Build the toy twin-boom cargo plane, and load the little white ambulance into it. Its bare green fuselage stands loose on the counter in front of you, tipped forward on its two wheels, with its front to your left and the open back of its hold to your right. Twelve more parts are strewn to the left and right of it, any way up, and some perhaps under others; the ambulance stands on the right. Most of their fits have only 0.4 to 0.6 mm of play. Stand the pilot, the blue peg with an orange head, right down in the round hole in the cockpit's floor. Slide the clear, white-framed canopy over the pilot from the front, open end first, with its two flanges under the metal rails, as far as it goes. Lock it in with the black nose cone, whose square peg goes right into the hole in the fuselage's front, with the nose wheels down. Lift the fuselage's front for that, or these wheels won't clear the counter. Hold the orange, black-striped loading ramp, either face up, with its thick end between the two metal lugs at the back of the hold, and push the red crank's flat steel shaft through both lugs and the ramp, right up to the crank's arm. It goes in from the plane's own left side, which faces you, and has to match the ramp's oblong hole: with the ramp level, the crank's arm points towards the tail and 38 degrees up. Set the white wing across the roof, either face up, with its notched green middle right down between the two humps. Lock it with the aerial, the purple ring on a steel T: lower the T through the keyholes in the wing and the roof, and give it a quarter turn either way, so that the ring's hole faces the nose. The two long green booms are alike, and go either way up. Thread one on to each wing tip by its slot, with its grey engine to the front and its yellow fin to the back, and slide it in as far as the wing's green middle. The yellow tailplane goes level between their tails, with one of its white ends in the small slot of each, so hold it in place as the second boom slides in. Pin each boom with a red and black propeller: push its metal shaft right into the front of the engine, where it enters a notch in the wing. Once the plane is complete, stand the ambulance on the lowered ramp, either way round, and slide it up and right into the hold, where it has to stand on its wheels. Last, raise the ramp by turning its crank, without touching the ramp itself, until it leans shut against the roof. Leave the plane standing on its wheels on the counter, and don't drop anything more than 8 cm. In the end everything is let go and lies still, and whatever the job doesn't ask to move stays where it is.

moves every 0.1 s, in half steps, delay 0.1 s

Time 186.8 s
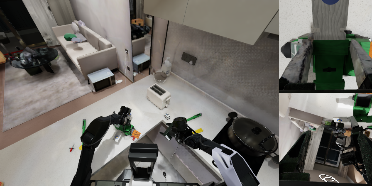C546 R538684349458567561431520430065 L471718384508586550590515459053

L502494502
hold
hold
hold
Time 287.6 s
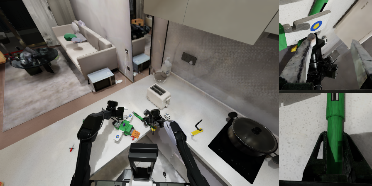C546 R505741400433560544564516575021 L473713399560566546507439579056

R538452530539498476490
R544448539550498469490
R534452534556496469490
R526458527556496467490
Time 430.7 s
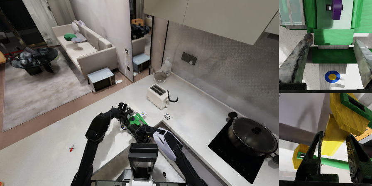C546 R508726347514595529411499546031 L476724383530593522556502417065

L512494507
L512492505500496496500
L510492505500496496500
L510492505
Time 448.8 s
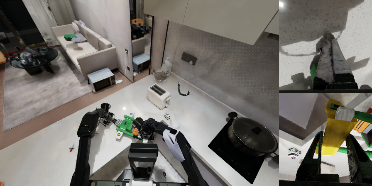C546 R511710344503597522402498521030 L437738396515594531541466585000

L514496493
L518496493
L521496491
L523496491
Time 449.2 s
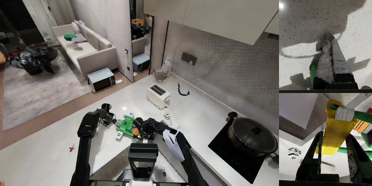C546 R511710344503597522402498521030 L437738396513594532540466585000

L523496491
L523496491
L523496491
L523496491
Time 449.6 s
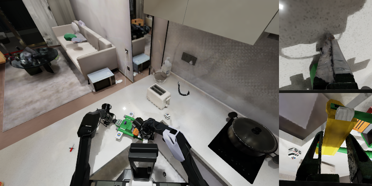C546 R511710344503597522402498521030 L437738395512594532539466585000

L520496493
L512498495
L506498500
hold
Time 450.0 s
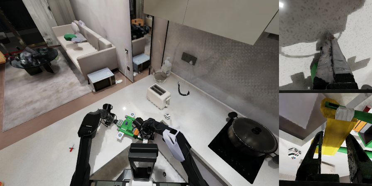C546 R511710344503597522402498521030 L440738394514594531541466585000

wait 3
R508492498502504500490
R518484493504506498490
R541488484506516498490
R559496476508524498490
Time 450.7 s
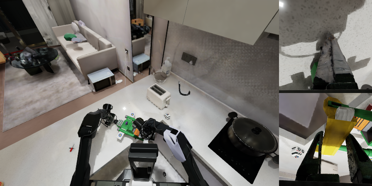C546 R513709344505597524403499524030 L440738394514594531541466585000

R564530472508524496490
R559558474508522498490
R543574481504514498490
R529574488502508496490
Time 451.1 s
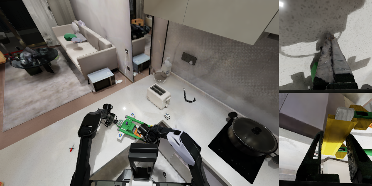C546 R523717339511596527408499538030 L440738394514594531541466585000

R512558497
R502548502
R500534502
R500524502
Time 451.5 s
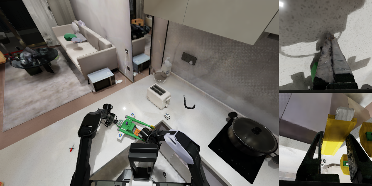C546 R524726338512595528409500540030 L440738394514594531541466585000

R502514500
R502508500
R502504500
hold
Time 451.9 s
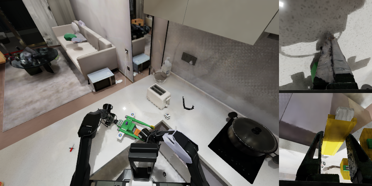C546 R524728338513595528409500541030 L440738394514594531541466585000

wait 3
R500502502
R498500502
R490500505
R486500505
R484500505
R488500503
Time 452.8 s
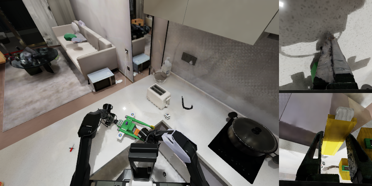C546 R523728339513595528409500541030 L440738394514594531541466585000

R488500501
R486500503
R484500503
R480498505
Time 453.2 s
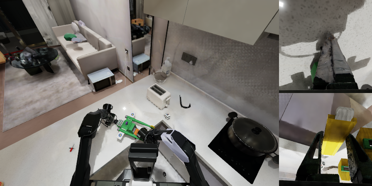C546 R523729339515595527409503541030 L440738394514594531541466585000

R478498507
R476500507
R475500510504500506490
R475500510504498508490
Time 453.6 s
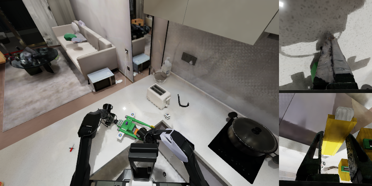C546 R523728339517595526409505542030 L440738394514594531541466585000

R475500510504498508490
R475498510504500508490
R475498510504500508490
R475500510504498508490
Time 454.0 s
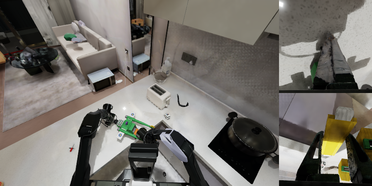C546 R523728339517595526409505542030 L440737394514594531541466585000

R475500510504498508490
R475500510504498508490
R475498510505498510490
R475498510505498510490
R475500510504500508490
R475498510504500508490
R475498510504498508490
R475500510505498510490
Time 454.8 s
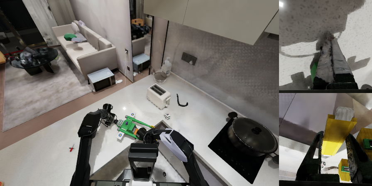C546 R523728339518595525409506542030 L440737394514594531541466585000

R475500510505498510490
R475498510505500510490 L500500500498498496500
R475498512505500510490 L498502498496498492500
R475498510505498510490 L500502498493500486500
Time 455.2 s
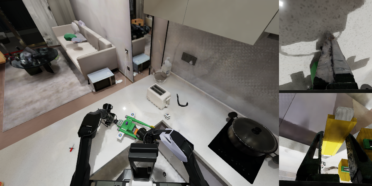C546 R523729339518595525409506542030 L440737394515594530540466585000

R475498512505498510490 L498502498491500485500
R475498512505500510490 L498504500491500485500
R475498512506500508490 L498504500493500486500
R479496511506500508490 L500504500493500490500
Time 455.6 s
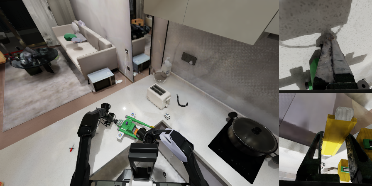C546 R523729339517595525409505541030 L441737394525593526536466587000

R479496511506500508490 L502502500496498494500
R481498511504500508490 L502502500
R481496511504500508490 L504502496
R481496513504500508490 L504500494
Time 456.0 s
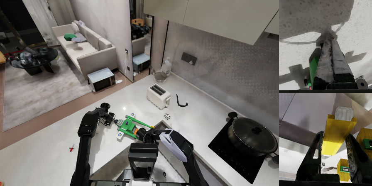C546 R522729339517595525409505541030 L441738394528593524535467588000

R483496513506500506490 L502502492
R483496513506500506490 L504502494
R483496513506500506490 L506502496
R483496513504500508490 L506502496
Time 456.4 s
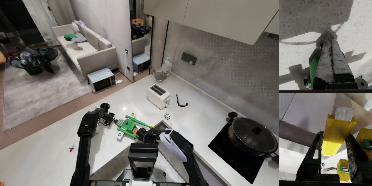C546 R522729339516595525409505541030 L441738394528593525534466588000

R483496511504500508490 L506502496
R483496513506500506490 L506500496
R483496513506500506490 L506500494
R483496513506500506490 L504500496
R483496511504500508490 L504502496
R483496511504500508490 L504502496
R483496513506500506490 L504500496
R483496513506500508490 L504500498
R483496513506500508490 L504502496
R483496513506500508490 L504502496
R483496513504500506490 L504502498
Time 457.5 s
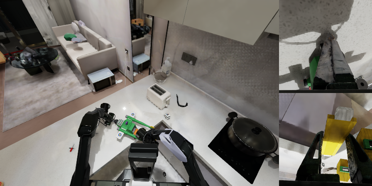C546 R522729339517595525409505541030 L441738394528593525534466588000

R483496513504500506490 L504502498
R483496513506500508490 L504500498
R483496513506500508490 L504500498
R483494513506500508490 L504500498
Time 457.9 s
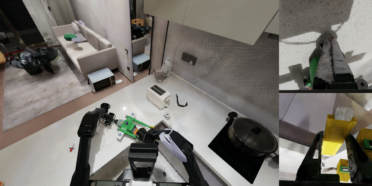C546 R522729339517595525409505541030 L441738394528593525534466588000

R483494513506500508490
R483494513506500508490
R483494513506500508490 L504500498
R483494513506500508490 L508500500
R481494513504500508490 L508500498
R481494513504500508490 L508502498
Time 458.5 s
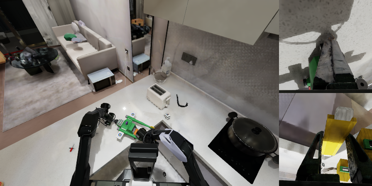C546 R522729339517595525409505541030 L442738394528593524534467588000

R483494513506500508490 L506502496
R483494513506500508490 L506500494
R483494513506500506490 L502500496
R483494513504500506490 L502500496
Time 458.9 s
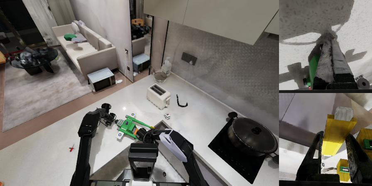C546 R522729339516595525409505541030 L443738393528593524534466588000

R483494513504500506490
R483494513506500508490
R483494513506500508490
R483494513506500508490
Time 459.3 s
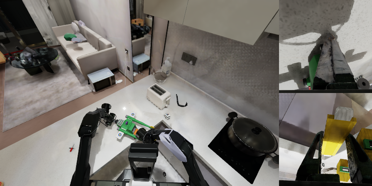C546 R522729339517595525409505541030 L443738393528593525534466588000

R483494513506500508490
R483494513506500508490
R483494513506500508490
R483494513506500508490
R483494513506500508490
R483494513504500506490
R483494513504500506490
R483494513506500508490
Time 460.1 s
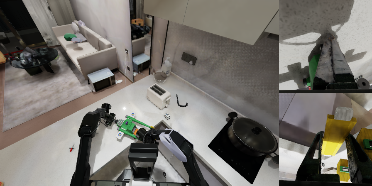C546 R522729339517595525409505541030 L443738393528593525534466588000

R483494513506500508490
R483494513506500508490
R483494513506500508490
R483494513506500508490
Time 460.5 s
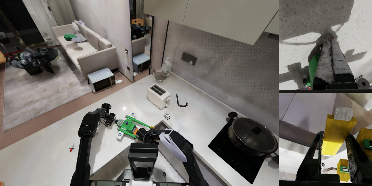C546 R522729339517595525409505541030 L443738393528593525534466588000

R483494513506500508490 L502500496
R483494513506500508490 L504500496
R483494513504500506490 L506500496
R483494513504500506490 L506500494
R483494513506500508490 L508500494
R483494513506500508490 L508500494
R483494513506500508490 L508500494
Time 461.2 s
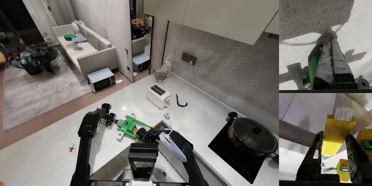C546 R522729339517595525409505541030 L443738393528593525534466588000

R483494513506500508490 L508500494
R483494513506500508490 L508500494
R483494513506500508490 L508500494
R483494513506500508490 L508500494
R483494513504500508490 L508500494
R483494513504500506490 L508500494
R483494513506500506490 L508500494
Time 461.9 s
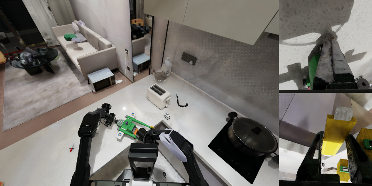C546 R522729339517595525409505541030 L443738393528593525534466588000

R483494513506500508490 L508500494
R483494513506500508490 L508500494
R483494513506500508490 L508500494
R483494513506500508490 L508500494
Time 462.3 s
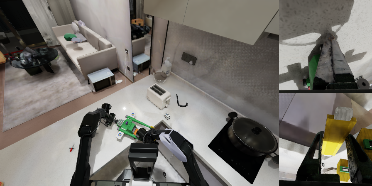C546 R522729339517595525409505541030 L443738393528593525534466588000

R483494513506500508490 L508500494
R486494509504500506490 L504500496
R490496507504500506490 L502500498
R502498502502500504490 L494500502
R514498497502500500490 L484500507
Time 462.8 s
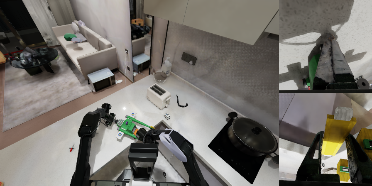C546 R522730339516595525409505541030 L443738393528593525534467588000

R516496495 L483502509
R517496491 L481502509
R515496491 L481500509
R512496495 L481500509
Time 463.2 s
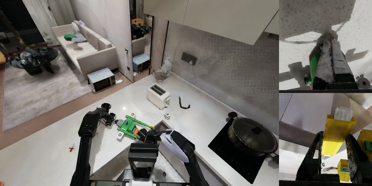C546 R523730338514595527409502541030 L443738393529593522535468588000

R508496498 L481500509
R508498498 L481500509
R510498495 L483500509504496504500
R510498495 L485500509504496504500
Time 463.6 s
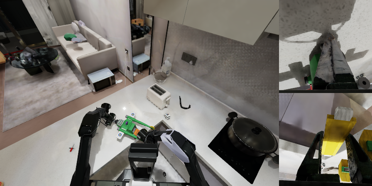C546 R523730338515595527409502541030 L443738393530593522535467588000

R508498498 L486500507
R506500498 L490500505
R504500498 L494500502
hold
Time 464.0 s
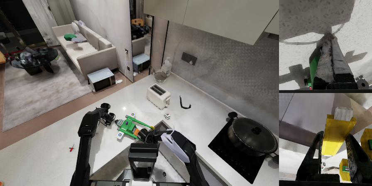C546 R524729338515595527409503541030 L442738394529593524535467588000

hold
hold
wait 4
R498492498498500498490 L498492498500500500540
R498486498 L496486496500500500540
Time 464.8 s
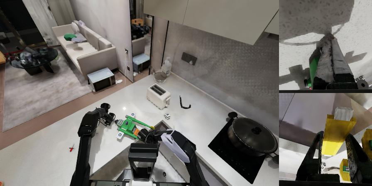C546 R524729338516595526409504541030 L441738394528593524535467588004

R494468502 L489464491500506500540
R494454502 L485450483500510502536
R492438504 L482432471500526506523
R490432505 L484422463503542510511
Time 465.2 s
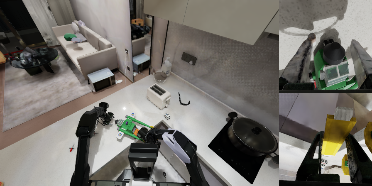C546 R525724337518595524409507541030 L439732391528594521541468585059

R481432515506500504490 L494426458503554514500
R469436522508498504490 L502434458503560516500
R452464537510496503490 L512448459503564516500
R440492544510494501490 L524456461503564516500
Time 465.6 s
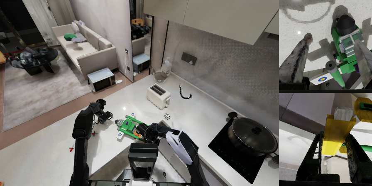C546 R522711341516595528409504540030 L437719383525596512574473562065

R452518535506496500490 L536468462501564516500
R465532522504498498490 L544476463501566516500
R483524509 L556490467501566516500
R488514503 L562500468501566516500
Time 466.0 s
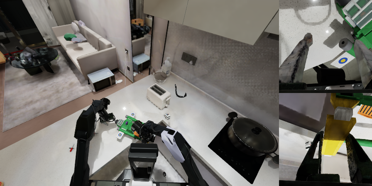C546 R515712347516593532408503539030 L442713376517598504596483522065

R492504500 L574514472501566516500
R492500502 L581524473499566516500
R492500502 L587534475499562516500
R492500500 L591540479499558514500
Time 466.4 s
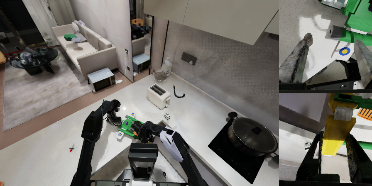C546 R515713347517593532408503539030 L454714371506600501597494478065

R496502500 L571534484499542510500
L549528489498526506500
L522516495498512504500
L510506497
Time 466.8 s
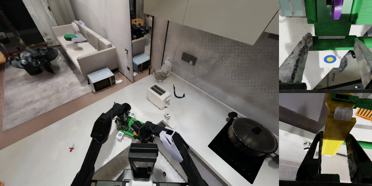C546 R514713347516593533408502539030 L466719369500600500589500454065

L506504498
L504504498
L504506496
L504506496
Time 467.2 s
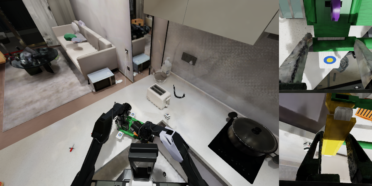C546 R514713347516593533408502539030 L466719369500600501589501454065

L504504498
L502502498
hold
hold
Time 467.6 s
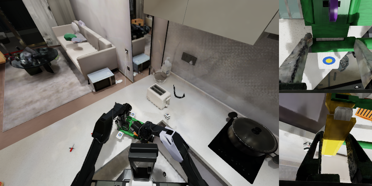C546 R514713347516593533408502539030 L467720368499600500588501453065

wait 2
L500504504
L500510508500500498500
L501520510
L501530510
L498532506
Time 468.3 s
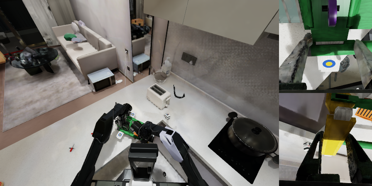C546 R514713347516593533408502539030 L467722370500600501588500452065

L496530500
L494522496
L494512494
L492502492
